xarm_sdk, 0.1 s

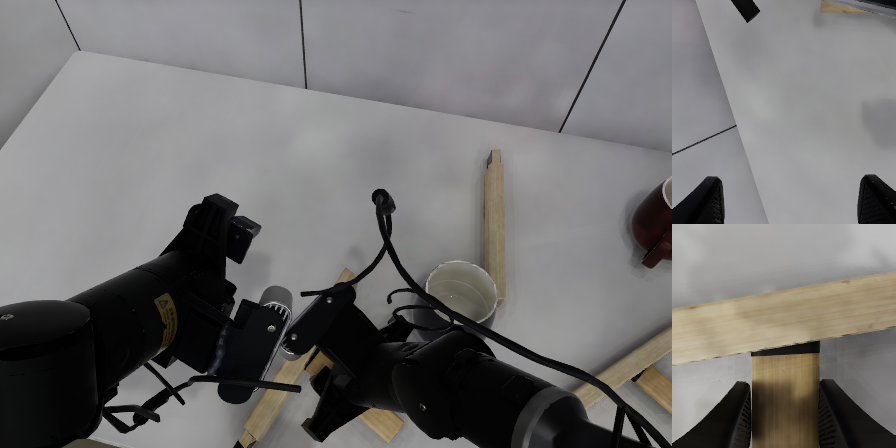R 219 25 39, 20 47 -86, 90 -43 -2, 28. L 243 118 204, 74 -11 -66, -62 25 -74, 56. Camera 30 -29 625, 54 14 -83, 25 -97 0
right.set_servo_cartesian([218.6, 25.0, 38.6, -178.6, -30.4, 63.9])
right.set_gripper_position(237)
left.set_servo_cartesian([242.9, 117.7, 203.9, -131.7, 6.9, -104.5])
left.set_gripper_position(477)

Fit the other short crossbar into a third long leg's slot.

right.set_servo_cartesian([219.0, 23.8, 24.0, -179.0, -30.2, 64.0])
right.set_gripper_position(0)
left.set_servo_cartesian([243.9, 115.2, 206.0, -131.2, 6.5, -104.7])
left.set_gripper_position(483)
